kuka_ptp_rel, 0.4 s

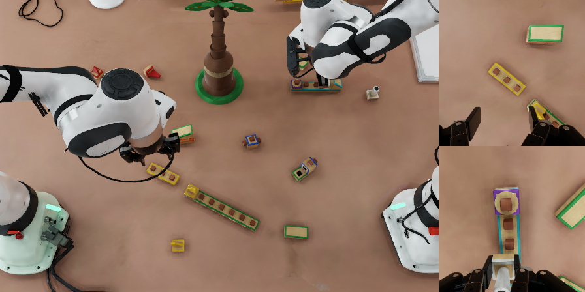R joints 16 18 16 -134 -26 139 -34, 414 -307 54, -2 -24 -97, 100 -3 -1, 31. L joints -38 -21 -38 -158 -18 139 -73, 111 172 166, 0 -1 -100, 22 -97 1, 65. Camera -236 -6 1048, 40 2 -92, 0 -100 -2

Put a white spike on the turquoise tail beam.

R: PTP_REL {A1 0.00, A2 -0.10, A3 -0.06, A4 -0.12, A5 -0.02, A6 0.08, A7 0.29}
R: GRIP(0.0)
L: PTP_REL {A1 0.01, A2 -0.04, A3 0.03, A4 0.02, A5 0.00, A6 -0.06, A7 0.04}
L: GRIP(64.6)
